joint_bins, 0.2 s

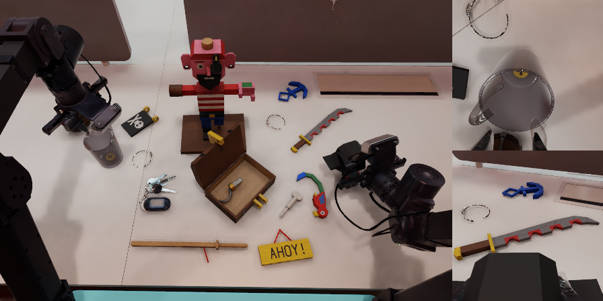R joints -17 91 20 54 -36 -10, 372 -309 77, 90 35 -27, 36 -93 -1, 56. L joints 1 115 116 -87 0 121, 395 312 149, 0 0 -100, -87 50 0, 28. Camera -21 -14 690, 54 2 -84, 2 -100 -1

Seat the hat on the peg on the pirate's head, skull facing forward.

144 98 134 94 145 134 45 128 128 128 128 128 128 80
